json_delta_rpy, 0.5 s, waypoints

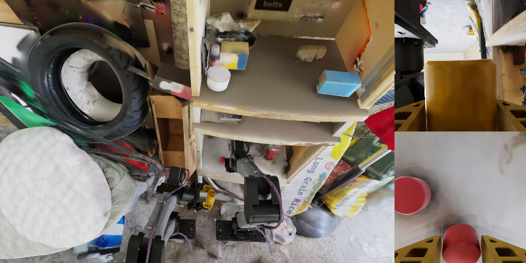R 296 -135 520, 34 -1 -94, 5 -100 3, 30. L 109 -16 604, -1 -91 -42, 100 -2 2, 50. Camera -120 21 1482, 54 3 -84, 3 -100 -1

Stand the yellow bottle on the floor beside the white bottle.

{"right": {"position": {"x": -27.2, "y": 1.4, "z": 5.8}, "rotation": {"roll": 1.2, "pitch": 2.8, "yaw": 0.3}, "grip": 0.49}, "left": {"position": {"x": -1.7, "y": -1.1, "z": 2.6}, "rotation": {"roll": -1.1, "pitch": 0.8, "yaw": -0.5}, "grip": 0.10}}
